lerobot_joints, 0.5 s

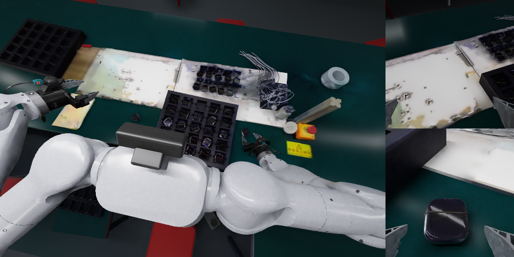R joints -42 -4 -33 -98 65 -37 -4, 283 -344 32, 74 35 -57, 43 -90 0, 64. L joints -3 55 6 -128 -64 24 -44, 258 390 333, 76 -34 -55, -40 -92 1, 83. Camera 27 -74 864, 27 5 -96, 20 -98 0
{"right_j1.pos": -41.6, "right_j2.pos": -3.5, "right_j3.pos": -32.8, "right_j4.pos": -98.3, "right_j5.pos": 65.3, "right_j6.pos": -37.0, "right_j7.pos": -4.3, "right_grip.pos": 77, "left_j1.pos": -2.8, "left_j2.pos": 54.9, "left_j3.pos": 5.8, "left_j4.pos": -128.3, "left_j5.pos": -63.6, "left_j6.pos": 23.9, "left_j7.pos": -44.5, "left_grip.pos": 100}

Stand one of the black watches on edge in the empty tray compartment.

{"right_j1.pos": -42.4, "right_j2.pos": -8.0, "right_j3.pos": -33.0, "right_j4.pos": -94.7, "right_j5.pos": 66.7, "right_j6.pos": -38.0, "right_j7.pos": -5.0, "right_grip.pos": 68, "left_j1.pos": -2.8, "left_j2.pos": 54.9, "left_j3.pos": 5.8, "left_j4.pos": -128.3, "left_j5.pos": -63.6, "left_j6.pos": 23.9, "left_j7.pos": -44.5, "left_grip.pos": 100}
